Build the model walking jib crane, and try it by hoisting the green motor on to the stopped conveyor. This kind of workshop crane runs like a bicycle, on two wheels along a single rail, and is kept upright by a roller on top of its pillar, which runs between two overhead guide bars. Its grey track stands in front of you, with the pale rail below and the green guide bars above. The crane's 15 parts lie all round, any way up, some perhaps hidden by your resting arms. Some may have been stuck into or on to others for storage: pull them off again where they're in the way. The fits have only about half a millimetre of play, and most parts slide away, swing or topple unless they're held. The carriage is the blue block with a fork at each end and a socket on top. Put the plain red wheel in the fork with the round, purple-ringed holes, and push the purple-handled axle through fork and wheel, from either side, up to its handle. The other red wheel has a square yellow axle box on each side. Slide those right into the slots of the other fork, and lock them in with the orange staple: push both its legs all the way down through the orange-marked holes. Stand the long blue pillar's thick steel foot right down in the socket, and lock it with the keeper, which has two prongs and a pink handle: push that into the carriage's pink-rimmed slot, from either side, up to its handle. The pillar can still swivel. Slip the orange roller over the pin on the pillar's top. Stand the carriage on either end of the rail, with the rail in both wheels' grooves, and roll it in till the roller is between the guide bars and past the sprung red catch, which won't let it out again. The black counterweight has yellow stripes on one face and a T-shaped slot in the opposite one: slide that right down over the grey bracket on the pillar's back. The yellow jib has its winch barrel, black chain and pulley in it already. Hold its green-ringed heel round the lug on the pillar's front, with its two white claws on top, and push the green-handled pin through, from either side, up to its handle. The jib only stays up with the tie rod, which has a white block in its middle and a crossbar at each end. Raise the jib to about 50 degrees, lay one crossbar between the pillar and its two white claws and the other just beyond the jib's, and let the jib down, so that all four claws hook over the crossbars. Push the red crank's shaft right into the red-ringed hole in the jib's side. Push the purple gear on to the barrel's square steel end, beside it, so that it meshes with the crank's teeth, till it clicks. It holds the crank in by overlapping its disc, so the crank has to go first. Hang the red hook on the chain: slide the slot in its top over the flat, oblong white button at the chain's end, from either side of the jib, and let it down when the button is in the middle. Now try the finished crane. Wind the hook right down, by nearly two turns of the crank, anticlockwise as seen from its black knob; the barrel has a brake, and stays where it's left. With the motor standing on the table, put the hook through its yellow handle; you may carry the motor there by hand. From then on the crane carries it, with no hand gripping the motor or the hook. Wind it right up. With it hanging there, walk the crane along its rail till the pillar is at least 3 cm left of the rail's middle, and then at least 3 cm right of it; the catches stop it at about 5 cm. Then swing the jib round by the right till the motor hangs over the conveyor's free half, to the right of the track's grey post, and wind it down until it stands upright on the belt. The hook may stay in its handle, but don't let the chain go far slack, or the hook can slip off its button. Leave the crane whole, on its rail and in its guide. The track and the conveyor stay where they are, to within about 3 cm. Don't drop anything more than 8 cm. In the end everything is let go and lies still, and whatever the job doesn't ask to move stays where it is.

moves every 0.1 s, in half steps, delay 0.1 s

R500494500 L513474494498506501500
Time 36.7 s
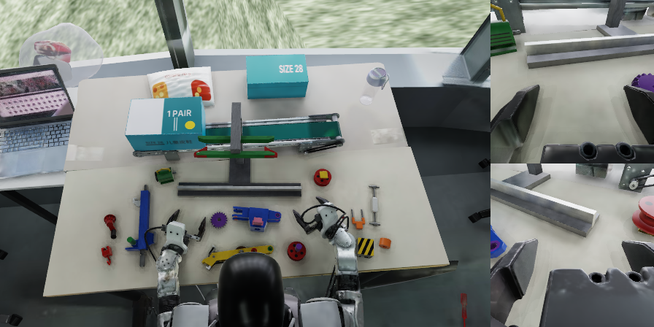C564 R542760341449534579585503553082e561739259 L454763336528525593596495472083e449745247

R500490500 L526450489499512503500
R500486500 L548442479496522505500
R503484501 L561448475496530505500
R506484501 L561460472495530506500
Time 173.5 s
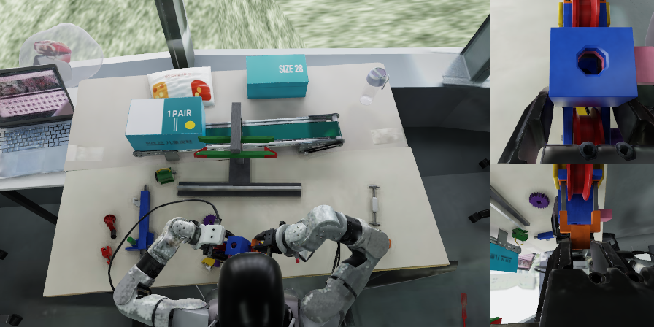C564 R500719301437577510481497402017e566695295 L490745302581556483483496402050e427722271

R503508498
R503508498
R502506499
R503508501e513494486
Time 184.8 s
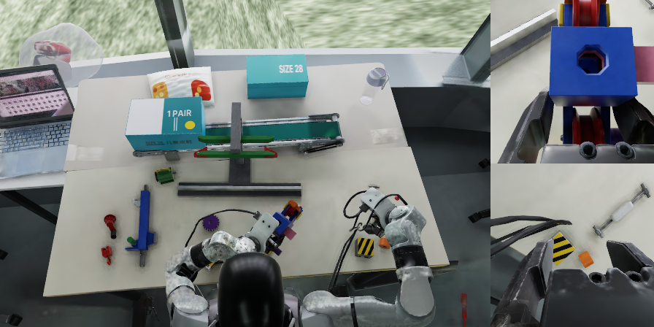C564 R584733317487596525580495560051e579682264 L520748318555566551574490433050e455733289

R525518490498544518500 L531514506494490509490
R525518490498544518500 L532516504494492509490e552506505
R526518489499544516500 L531516503495492511490e553506502
R528520488499544516500 L531514503496494512490
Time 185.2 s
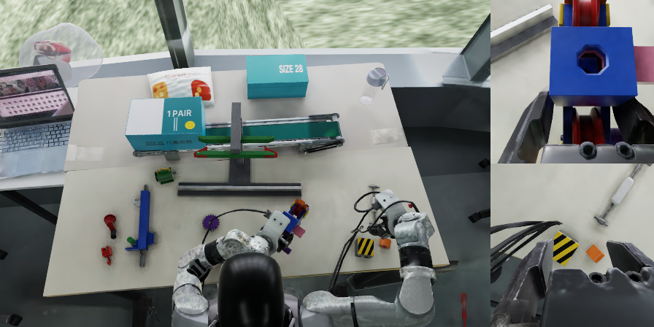C564 R587736315483595527591504540051e579682264 L526750319550570550577489437050e462734290

R530522487499544516500 L525514505500492514490
R533522487499544516500 L528514498499494513490
R534522486497546514500 L529516492500496514490
R536524485499546513500 L529516492500496514490
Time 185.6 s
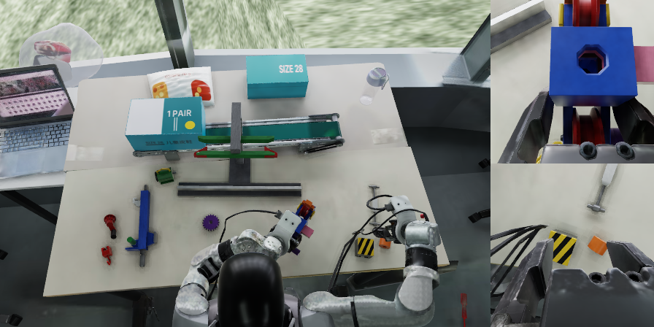C564 R592740313482593531598514515051e579683264 L531752319543575550581493442050e470734291

R538526481498546511500 L524518493502498513490
R538528481498546511500 L520520494502498513490
R532532480496542512500 L512518496504500509490e524506488
R528532478495538511500 L509514496505502507490e516508489
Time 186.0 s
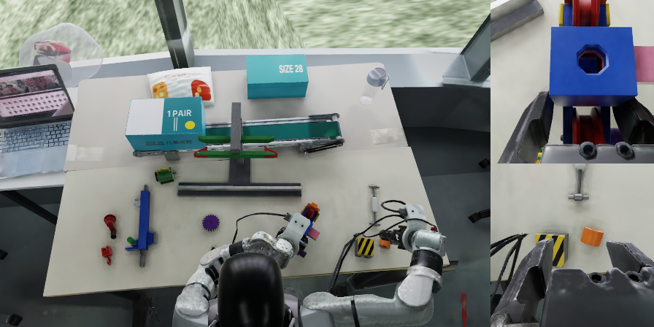C564 R597745310483593534597522489051e580685265 L535756318536579550583497445050e476733290

R525526480496532508500 L505510497505504504490
R517514486497520502500 L504502499505504504490
R512514492498512501500 L507502495504504502490
R508516494497508499500 L505504494504504502490
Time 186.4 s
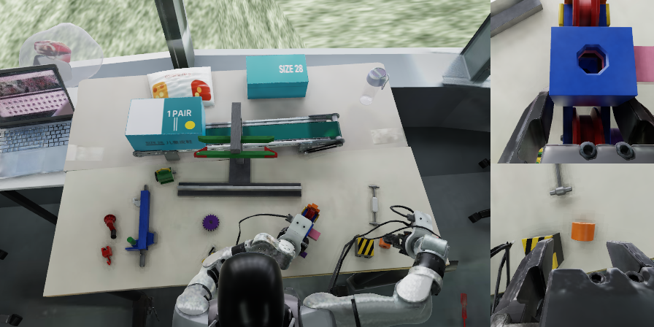C564 R600750308484592535593526473051e580688266 L535758318534579551584499445050e477734289

R509518496497508499500 L505502494504504502490
R508516494497508499500 L505502494503506501490
R508518494497508499500 L507502495503506501490
R508518494497508499500 L507502495503504501490
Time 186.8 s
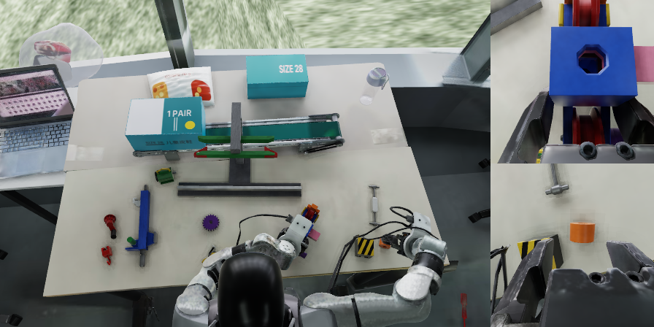C564 R600753308484593534591527469051e581689267 L535759318535579550583498445050e477734289

R508514494497506499500 L502504496504504502490
R510506493 L504502495504504502490
R510502493 L504500495504504502490
R507502493 L504498495504504502490
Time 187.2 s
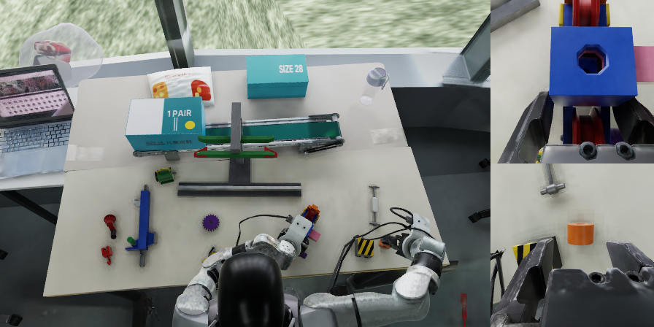C564 R600755308484592535590528467051e581691267 L535759318534579550584499445050e477734289

R505500494 L504498495504504502490
R505500494 L504498495504504502490
R507500493 L505498494503504501490
R508500494 L505498494503504501490
R507500493 L505498494503504501490
R507500493 L504496495504504502490
R505500494 L504496495504504502490
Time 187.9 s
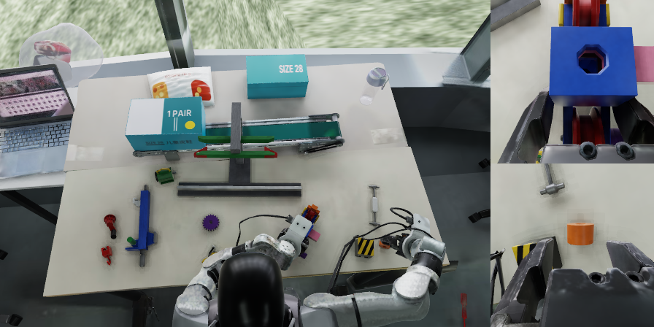C564 R600755308484592534590528467051e581691267 L535759318534579550584499445050e477735288

R508500494 L504498495503506501490
R508500494 L505498497
R508500494 L505496497
R508498494 L503496498
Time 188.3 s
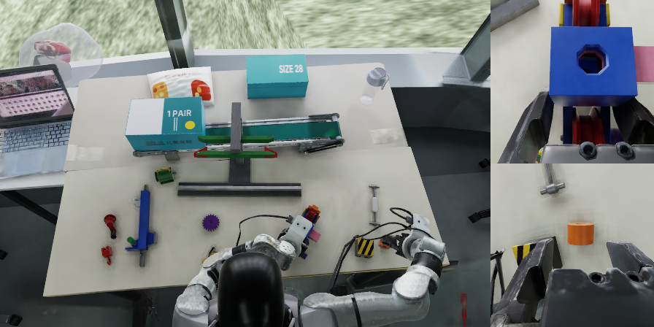C564 R600755308483592534590528467051e581691267 L535760317534579550583499445050e477735288

R508498494 L502496499
R508498494 L502496499
R508500494 L503496498
R507500495 L503496498
R507500495 L502496499
R507500495 L502496499
R505500497 L503496498
R505498497 L502496499
R505500497 L502496499
R505500497 L503496498
R505498497 L503496498
R505500497 L502500499
R505500497 L503502498506502501490
R505498497 L503504498
R505498497 L502506499
R505500497 L503506498
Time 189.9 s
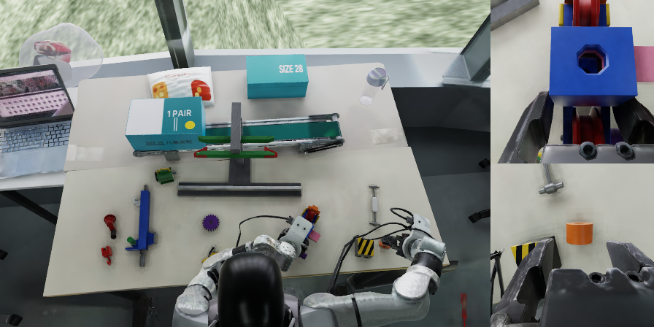C564 R600755308484593534590528467051e581691267 L535760317534579551583500445050e477735288

R505500497 L502508499504502499490
R505498497 L499506498
R505498497
R505500497
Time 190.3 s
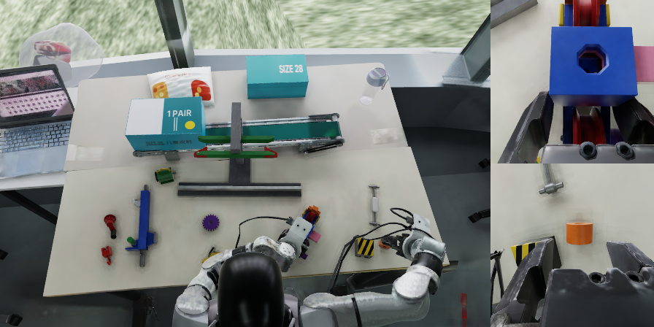C564 R600755308484593534590528467051e581691267 L536761317535578552583499445050e477735288

R505498497
R505498497
R505500497
R505500497
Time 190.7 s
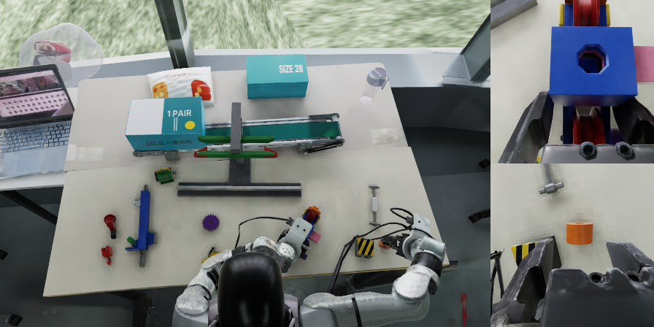C564 R600755308484593534590528467051e581691267 L536761317535577552583500444050e477736288

R505498497
R505498497
R505498497
R505498497
R505498497
R505498497
R505500497
R505500497 L500500500
R503500498
R503500498
R503500498
R503500498 L500496500
R503500498 L500490500
R503500498 L500492500500500500518
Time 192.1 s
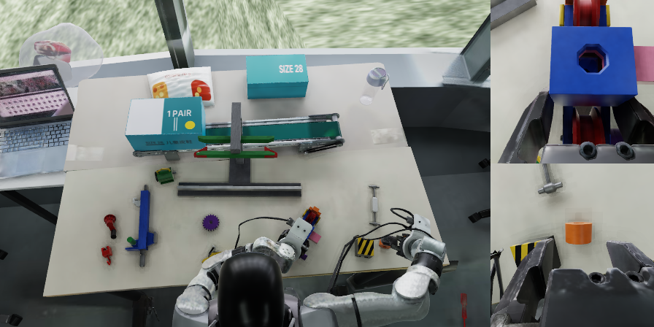C564 R600755308484593534590528467051e581691267 L536761317535578552583500444050e477736288

R503500498 L501492502502500499518
L506492501501500497515
L506492501
L503494501
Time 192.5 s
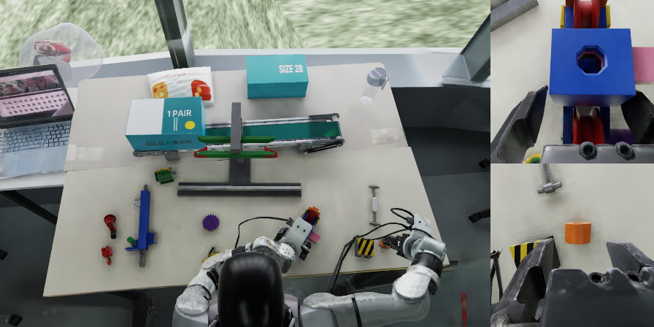C564 R600755308484593534590527467051e581691267 L535761317535578553583501444067e477735288

L504494499
L504494499
L504494499
L504494499
L504494499
L504496499
L503496501
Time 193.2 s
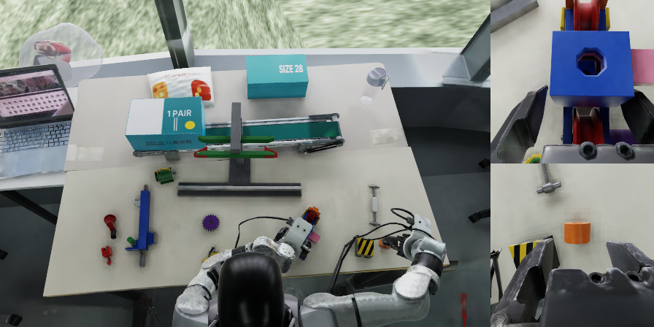C564 R601755308485593534590527467051e581691267 L535760317535578553583501444067e477735288

L503496501
L503496501
L503498501
L503498498
hold
L499470491504500492500
L499442481508502487500
L473442475506502488500
L446458474501502494500
L439470474
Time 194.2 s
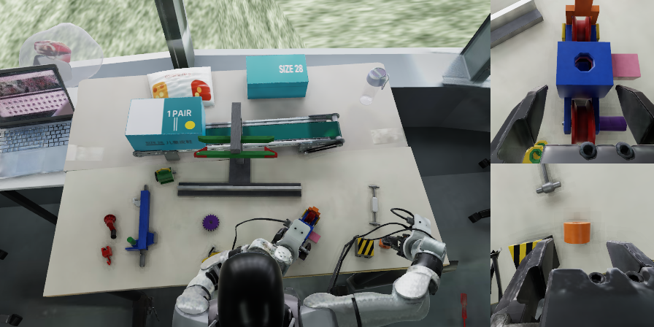C564 R601755308485593534590527467051e581691267 L531752314539574556583499444067e473736288

L435478484501504497500
L428490494502502496500
L429496496502504496500
L426494505506502498500e409478495
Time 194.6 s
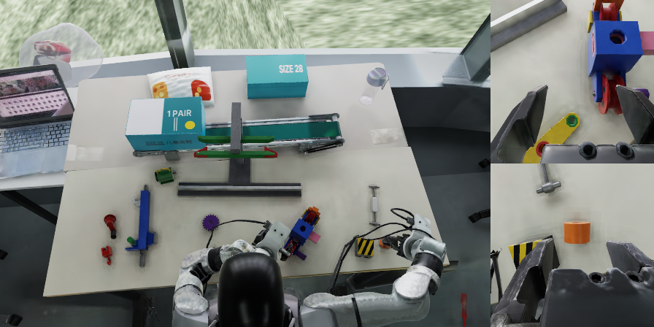C564 R601755308485593534590527467051e581691267 L517750314539573557582500443067e459734289

L425494508508502502500e408468493
L425498508507502503500
L429500506503502505500
L423500512504500509500
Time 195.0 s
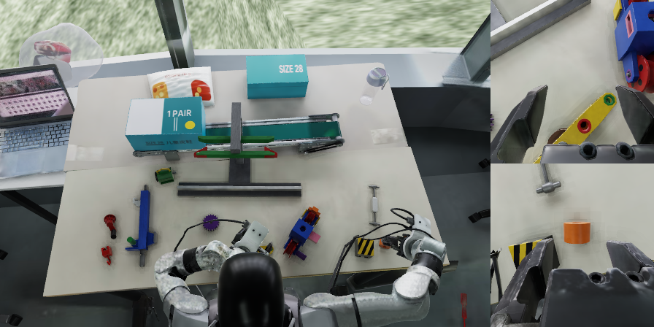C564 R601755308485593534590527467051e581691267 L503750315538571559582505442067e444729286

L424500514504500509500
L421502513498498511500e436452467
L420504514496496512500e441446468
L421504516495496513500
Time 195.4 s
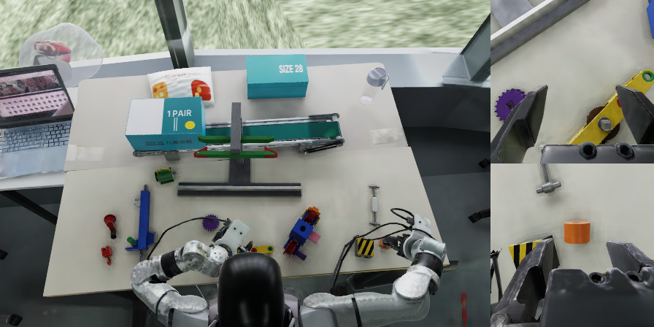C564 R601755308485593534590527467051e581691267 L491751316533574559581510442067e434724281

L423504515490492510484
L417504516487488509484
L415506518486484507491
L413502519486480505500
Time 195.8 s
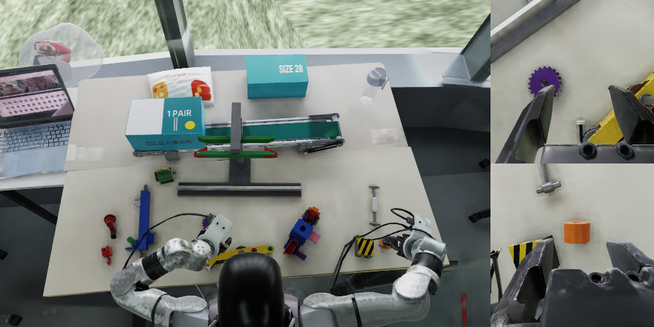C564 R601755308485593534590527467051e581691267 L475752318525581553583511445051e426714274

L410498521485478503500
L408496522487476502500
L410496521487472499500
L407496521490470500500
